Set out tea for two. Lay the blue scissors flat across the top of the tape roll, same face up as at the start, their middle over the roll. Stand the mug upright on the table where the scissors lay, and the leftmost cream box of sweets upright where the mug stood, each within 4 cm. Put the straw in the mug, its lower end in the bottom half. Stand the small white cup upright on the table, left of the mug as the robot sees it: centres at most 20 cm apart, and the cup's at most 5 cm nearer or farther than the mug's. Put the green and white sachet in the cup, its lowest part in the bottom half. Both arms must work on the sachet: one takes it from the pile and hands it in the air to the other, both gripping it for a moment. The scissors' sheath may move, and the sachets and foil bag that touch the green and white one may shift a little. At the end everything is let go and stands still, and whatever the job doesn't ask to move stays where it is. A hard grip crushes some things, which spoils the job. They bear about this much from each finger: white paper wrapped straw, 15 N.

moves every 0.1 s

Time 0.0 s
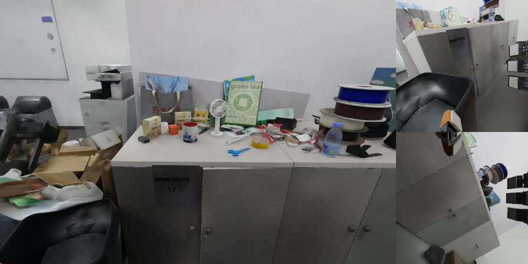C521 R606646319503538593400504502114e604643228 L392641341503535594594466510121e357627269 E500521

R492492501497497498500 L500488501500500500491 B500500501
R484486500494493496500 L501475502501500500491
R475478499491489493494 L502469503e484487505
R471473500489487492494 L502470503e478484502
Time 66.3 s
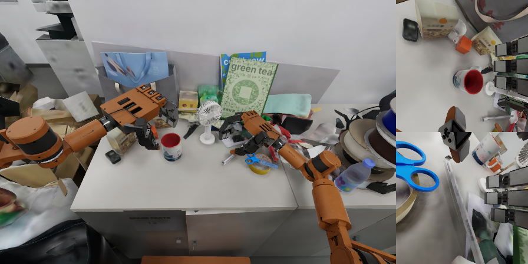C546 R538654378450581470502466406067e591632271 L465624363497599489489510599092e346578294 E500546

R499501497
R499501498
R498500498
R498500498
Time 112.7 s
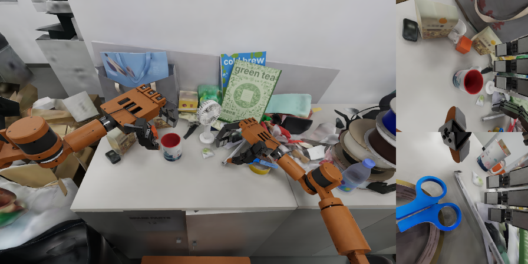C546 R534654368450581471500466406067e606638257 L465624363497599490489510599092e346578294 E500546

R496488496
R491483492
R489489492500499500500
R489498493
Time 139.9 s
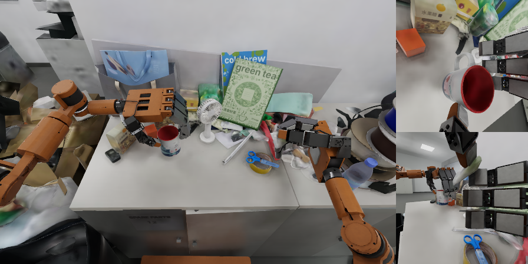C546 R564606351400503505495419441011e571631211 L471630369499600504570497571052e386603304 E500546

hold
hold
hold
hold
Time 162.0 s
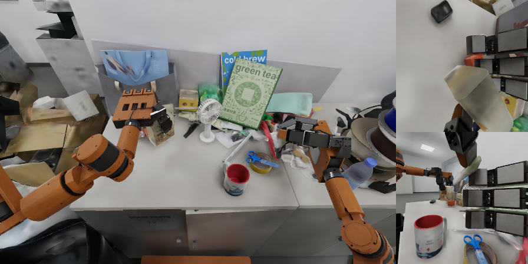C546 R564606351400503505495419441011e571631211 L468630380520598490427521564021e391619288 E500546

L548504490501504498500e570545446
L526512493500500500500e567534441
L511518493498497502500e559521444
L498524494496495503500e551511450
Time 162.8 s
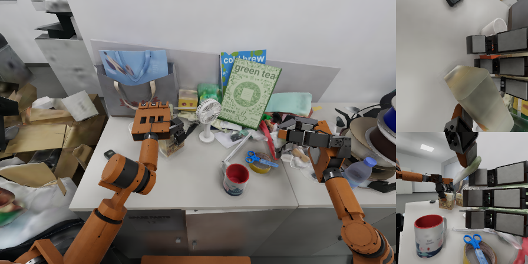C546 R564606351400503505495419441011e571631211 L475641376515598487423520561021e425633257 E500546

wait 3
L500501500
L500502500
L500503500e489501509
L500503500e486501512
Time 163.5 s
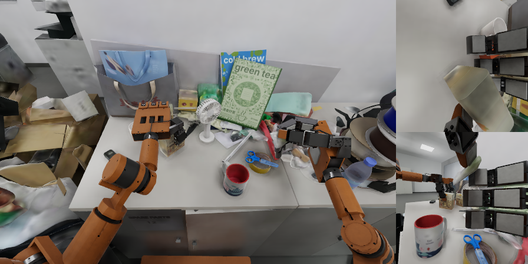C546 R564606351400503505495419441011e571631211 L475641376515598487423520561021e424633258 E500546

L499503500
L499503500
L500503500
L500503500e490500509
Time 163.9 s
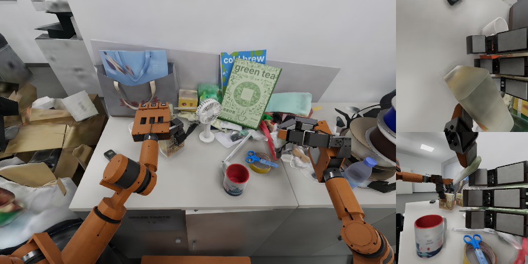C546 R564606351400503505495419441011e571631211 L475642376515598487423520561021e421634260 E500546

L500503500e488500511
L499502500
L500502500
L500503500
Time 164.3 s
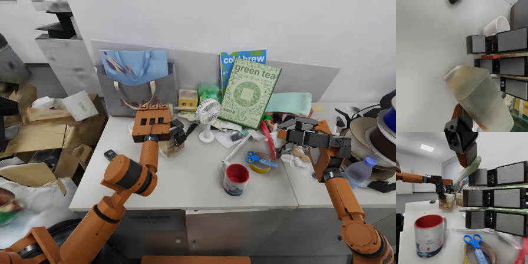C546 R564606351400503505495419441011e571631211 L475643376515598487423520561021e419634262 E500546

L500503500
L500503500e492499507
L500503500e491499508
L499502501
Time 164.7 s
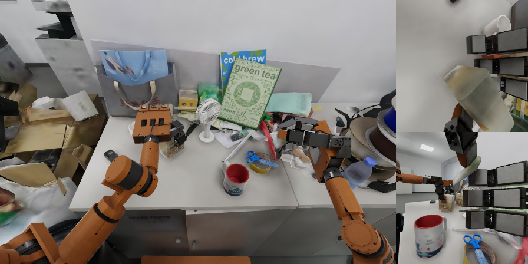C546 R564606351400503505495419441011e571631211 L475644376515598487423520561021e416633263 E500546

hold
L499502500
L499503500
L500503500
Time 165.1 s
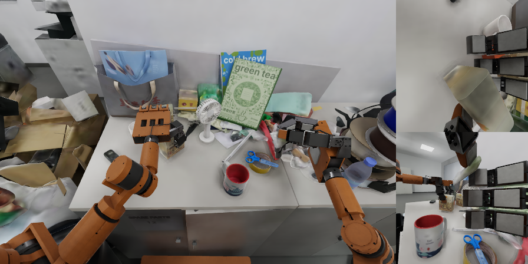C546 R564606351400503505495419441011e571631211 L475645376515598487423520561021e416633264 E500546

L500503500e495499505
L500503500e494499506
L499503500
L500503500
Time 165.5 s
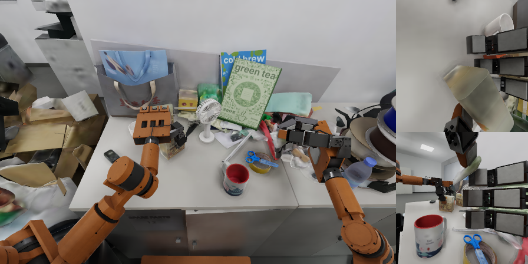C546 R564606351400503505495419441011e571631211 L475646376515598487423520561021e415633265 E500546

L500502500
L500503500
L500503500
L500503500
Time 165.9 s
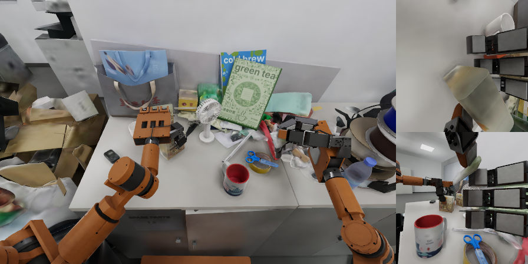C546 R564606351400503505495419441011e571631211 L475647376515598487423520561021e414633265 E500546

L500503500
L500503500e495499504
L500502500e495499505
L500500500
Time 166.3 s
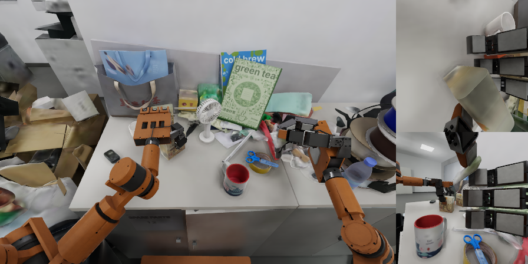C546 R564606351400503505495419441011e571631211 L475647376516598488423520561021e413633266 E500546

L500500500
hold
hold
L499501500500500500519
L499501500500500500519
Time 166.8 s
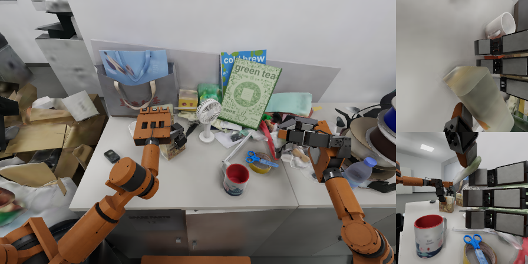C546 R564606351400503505495419441011e571631211 L475647376515598488423520561038e413633266 E500546

L499500498500500500521
L500500497500500500517
L500500497500500500514
L500500497500500500509
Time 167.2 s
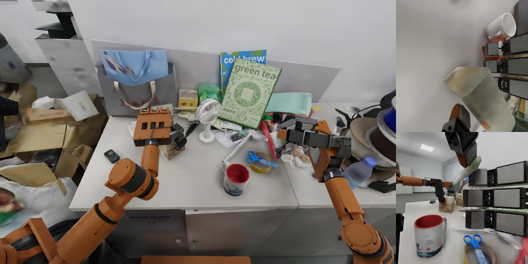C546 R564606351400503505495419441011e571631211 L475647375515598488423520561065e413633266 E500546

L500495499
L500489500
L500476500
L500465500
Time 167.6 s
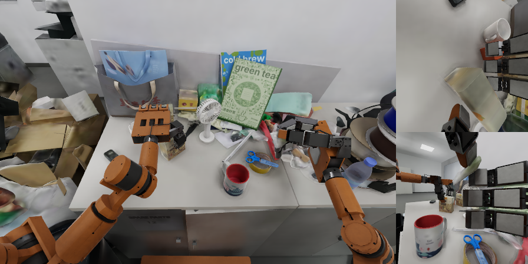C546 R564606351400503505495419441011e571631211 L475641374514598487423519561065e413633267 E500546

L501463500e502492518
L501465500e502491519
L493481501500499499500
L489494501
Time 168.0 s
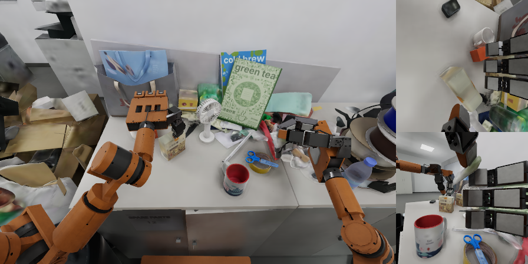C546 R564606351400503505495419441011e571631211 L474628375515598488423520561065e414630272 E500546

L486499500500498499500
L485500500
L490500500e490500504
L490500500500499500500
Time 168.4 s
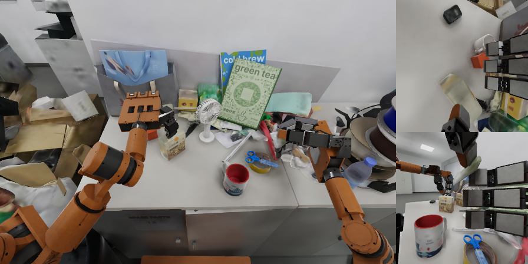C546 R564606351400503505495419441011e571631211 L468629375516598487422521559065e410631272 E500546

L487499500500498499500
L485499501
L486500501499498499500
L486500500
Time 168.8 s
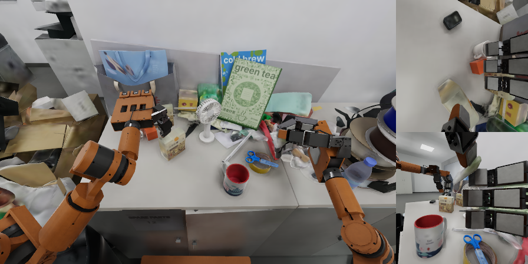C546 R564606351400503505495419441011e571631211 L463628375518598488421522557065e406631273 E500546

L486499500500499500500e486499504
L487500500500498500500e486499504
L487501502
L487502503
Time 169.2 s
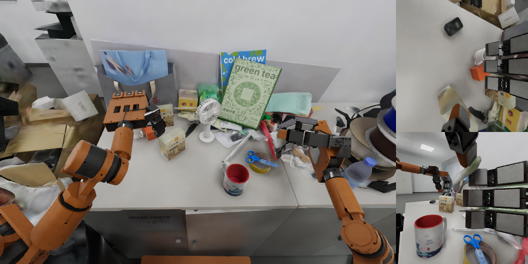C546 R564606351400503505495419441011e571631211 L457629375518598487419522555065e401631274 E500546

L487503502500499499500
L486502502
L486502503
L486503503500499500500e483497504
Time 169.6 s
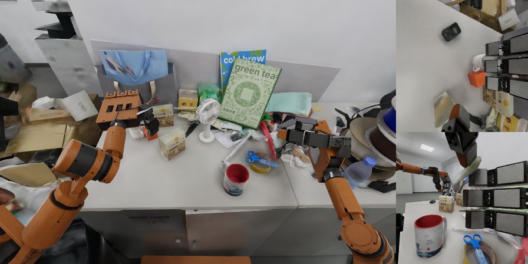C546 R564606351400503505495419441011e571631211 L452629377519597488419522554065e397631274 E500546

L490502502e486497505
L490504503
L490506505
L490506505
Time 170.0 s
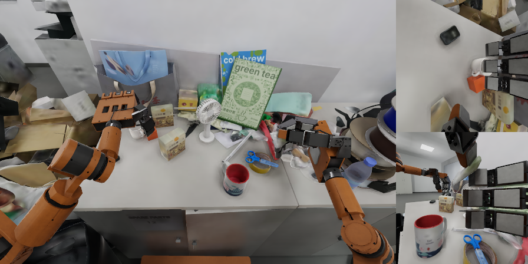C546 R564606351400503505495419441011e571631211 L447631378519597488419523554065e391630275 E500546

L490506505
L491506504
L492505503e486496504
L493504503e486495505
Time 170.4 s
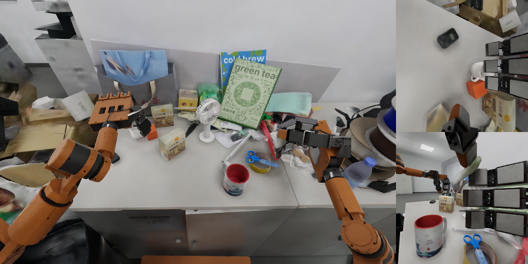C546 R564606351400503505495419441011e571631211 L443633380519597488419523553065e387629275 E500546

L493504504
L494503503
L494503502
L495503502
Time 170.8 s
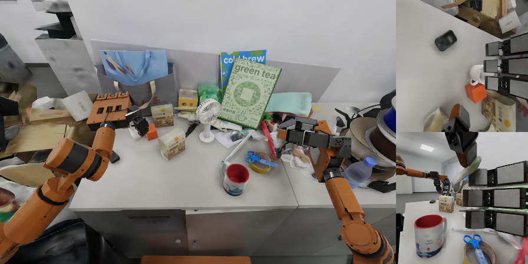C546 R564606351400503505495419441011e571631211 L441634381519597488419522554065e384628275 E500546

L496503502
L496503502e491495504
L496502502e490494505
L496501502
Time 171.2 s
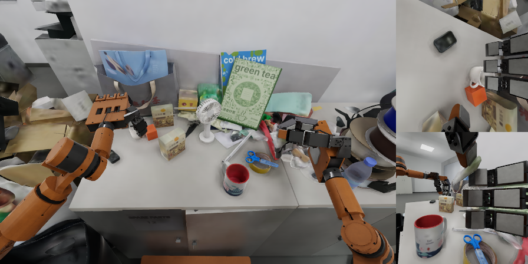C546 R564606351400503505495419441011e571631211 L439636382519597488419523553065e381627276 E500546

L497501502
L497502502
L497502501
L498502501
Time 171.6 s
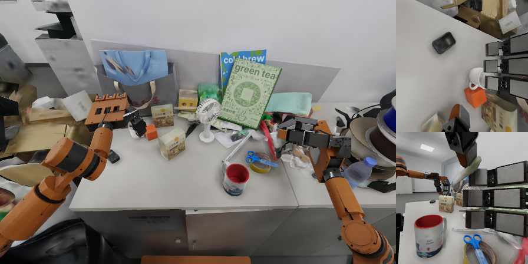C546 R564606351400503505495419441011e571631211 L438636382519597488419523554065e380627276 E500546

L498501501e493495505
L498501501e492494505
L498501501
L498501501
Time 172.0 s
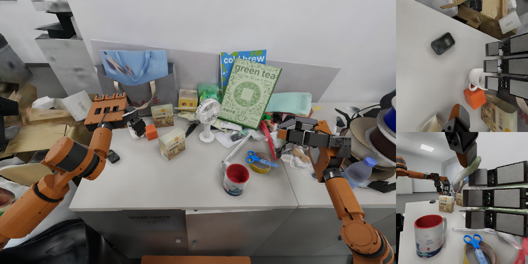C546 R564606351400503505495419441011e571631211 L438637383519597488419523554065e378625277 E500546

L498501501
L498501501
L498502501
L498502501e493495504
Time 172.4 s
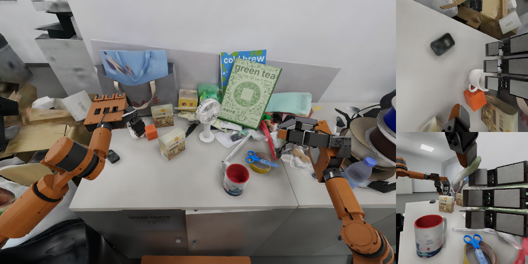C546 R564606351400503505495419441011e571631211 L437637383519597488419523554065e377625277 E500546

L498501501e492494505
L498500501
hold
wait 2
L500501504501494500505
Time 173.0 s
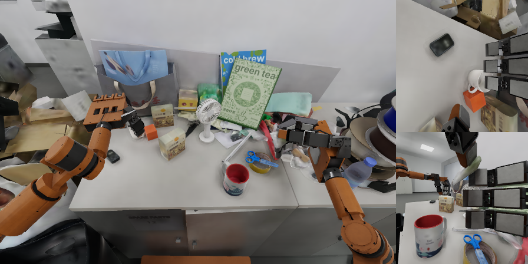C546 R563606352400503505495419441011e571631211 L436637384519597489418522552068e377624279 E500546

L499501508501489500505
L499501511501485500500
L499502512501482500500
L500502513502481501500
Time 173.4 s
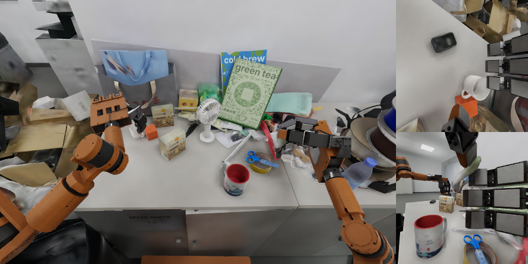C546 R564606351400503505495419441011e571631211 L435639389521598495408521532070e394626281 E500546

L500501513502482501500
L500501513501482501500
L499501513501482501500
L500500508501489501500
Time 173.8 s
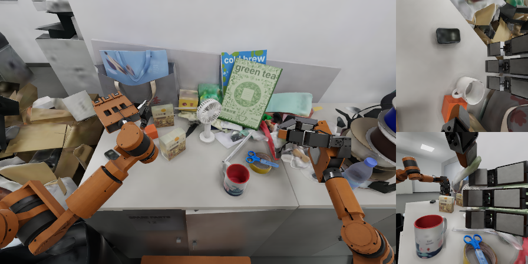C546 R564606351400503505495419441011e571631211 L435640393520598501402520510070e412623285 E500546

L500500506501493501500
L499502509501492500500
L498504509500492500500
L499502509501492500500
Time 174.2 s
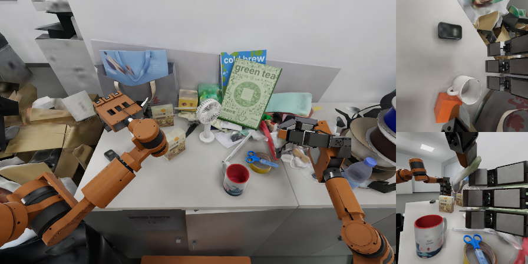C546 R564606351400503505495419441011e571631211 L434641397519598505402519497070e420617289 E500546

L500501507501494501500
L500502505500496501500e506487511
L500504504500497500500e503488511
L499504505500497500500
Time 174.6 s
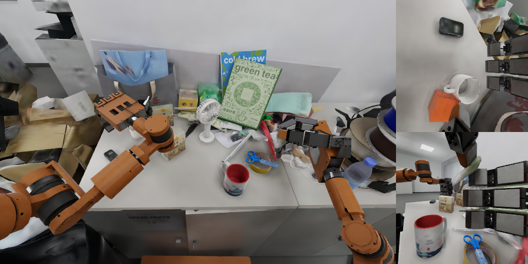C546 R564606351400503505495419441011e571631211 L434642400518598507402519491070e425612293 E500546

L500503504500497500500
L500503504500497500500
L500503503
L500502503500498500500
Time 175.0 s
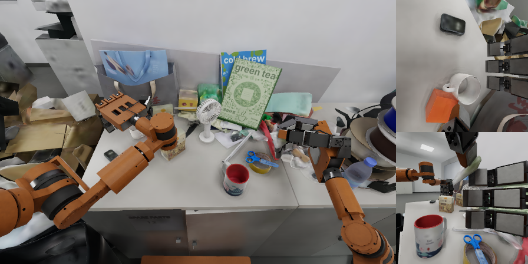C546 R564606351400503505495419441011e571631211 L434644401518598507402519488070e428609295 E500546

L500503502e503489508
L500502501e499493506
L500503501
L499503500
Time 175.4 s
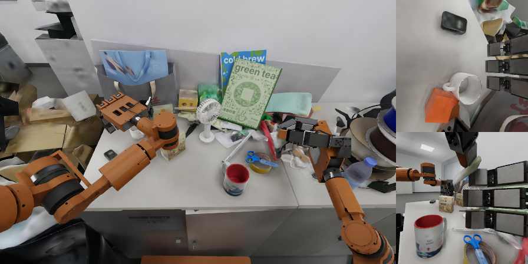C546 R564606351400503505495419441011e571631211 L434645402518598507403519487070e428607297 E500546

L500502500
L500503500
L500503500
L500502500e499495504
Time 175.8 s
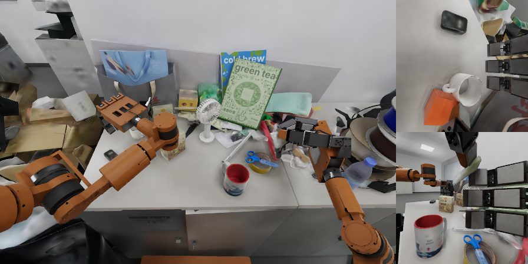C546 R564606351400503505495419441011e571631211 L434646402518598507403519487070e428606297 E500546

L500502500e498495505
L499502500
L499503500
L500503500
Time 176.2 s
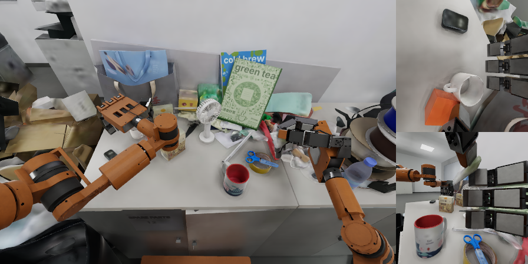C546 R564606351400503505495419441011e571631211 L434647402518598508403519486070e428605298 E500546

L500503500
L500502500501499500500
L500501500e501495503
L500500500
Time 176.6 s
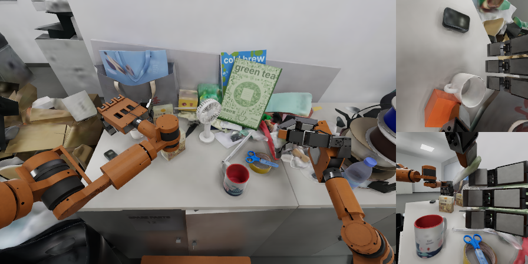C546 R564606351400503505495419441011e571631211 L435647402518598508403519486070e428605298 E500546

hold
hold
hold
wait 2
L501504500
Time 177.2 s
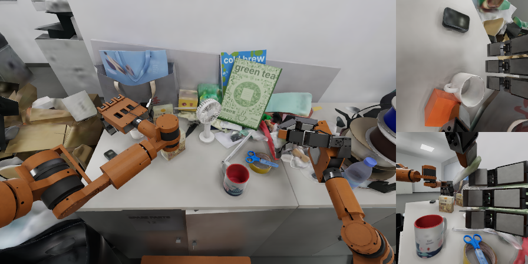C546 R564606351400503505495419441011e571631211 L434648402518598509403519486070e428604298 E500546

L502508500
L501508500
L500506500
L499503501499500501495
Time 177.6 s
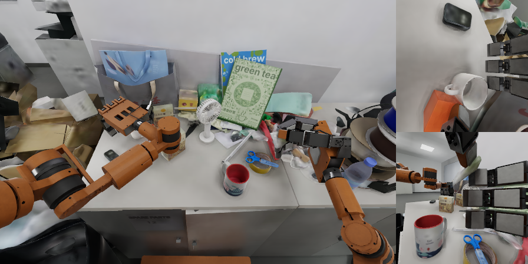C546 R564606351400503505495419441011e571631211 L434650402518598509403519486067e430604298 E500546

L499502501499500501495
L499501500500500500494
L499500500500500500492
L500500500500500500494
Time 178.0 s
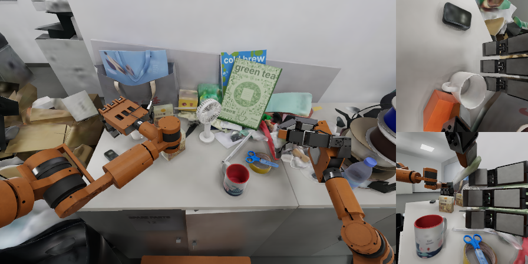C546 R564606351400503505495419441011e571631211 L434650402518598509403519486052e430603298 E500546

L500500500500500500493
hold
hold
hold
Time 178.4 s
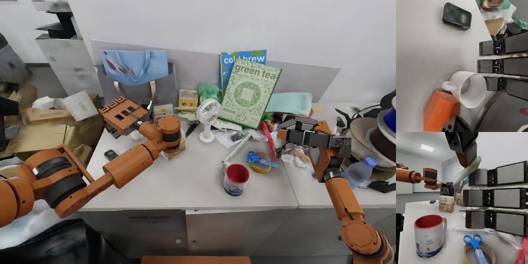C546 R564606351400503505495419441011e571631211 L434650402518598509403519486049e430603298 E500546

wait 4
L499498500
L499495499
L497487497
L496481496e481504505
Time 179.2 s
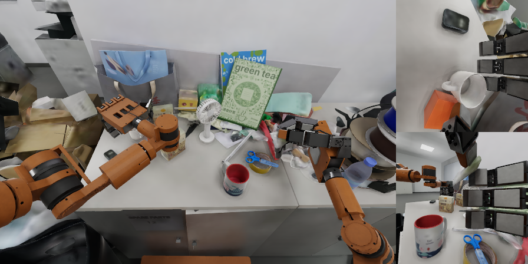C546 R564606351400503505495419441011e571631211 L434647401517598508403518486049e426605298 E500546

L494472488e473507504
L494464480
L496477488
L498495497
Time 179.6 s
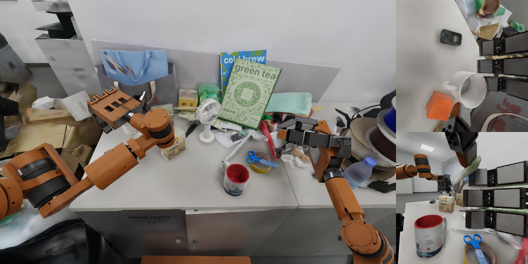C546 R564606351400503505495419441011e571631211 L432635396518598509403519486049e418607300 E500546

hold
hold
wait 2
L501500494500502500500
L502500488500504500500
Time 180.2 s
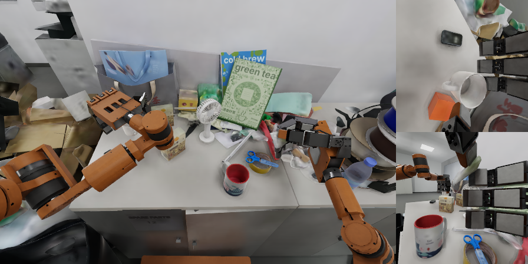C546 R564606351400503505495419441011e571631211 L432635394518598508402519488049e416608299 E500546

L501501486500504500500
L502501486500503500500
L501501490
L501501490500503500500
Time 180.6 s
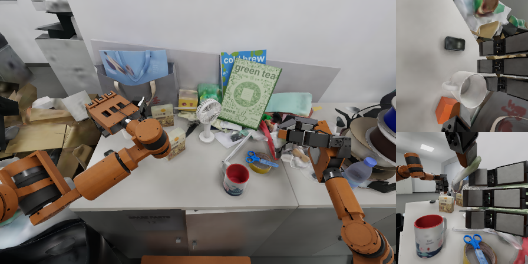C546 R564606351400503505495419441011e571631211 L433635389518598507402519492049e411612297 E500546

L501500488500504500500
L502501486500504500500
L502501486500504500500
L501501486500504500500
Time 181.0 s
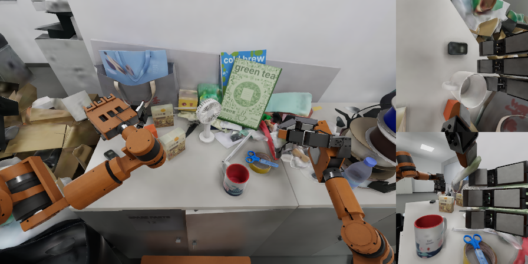C546 R564606351400503505495419441011e571631211 L434635384519598506402519498049e406615294 E500546

L501500486500504500500
L502500486500504500500
L501501490
L501501490499502500500
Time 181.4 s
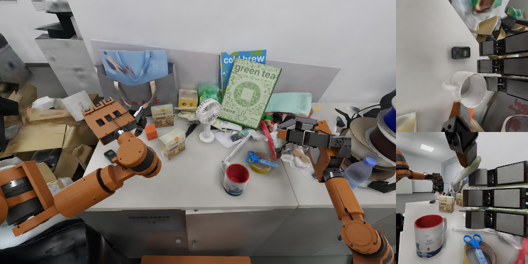C546 R564606351400503505495419441011e571631211 L434635378519598505402519503049e402617292 E500546

L502500488499504500500
L503500486500504500500
L503501486500504500500
L502501487500504500500
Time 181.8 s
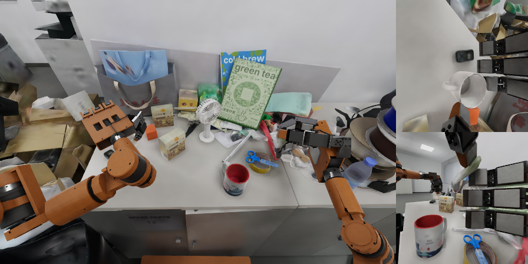C546 R564606352400503505495419441011e571631211 L435635373519598504402519509049e398619291 E500546

L502501486500504500500
L502500486500504500500
L502500490
L504501491500503500500
